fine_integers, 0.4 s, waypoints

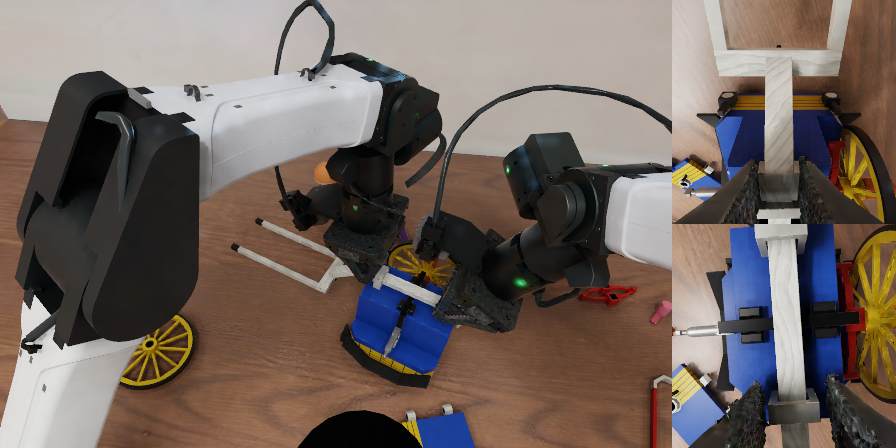R 298 -120 118, 18 41 -89, 92 -39 0, 33. L 338 -19 122, -2 -10 -100, 92 -39 2, 20. Camera -25 2 567, 70 4 -71, 9 -100 3
29822,-11972,11800,-23601,-15628,-5630,3278,33833,-1912,12203,25577,16993,-1101,1987

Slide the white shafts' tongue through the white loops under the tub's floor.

29805,-12470,12405,-23705,-15580,-5653,4282,34170,-1283,12165,25409,17166,-1056,3861
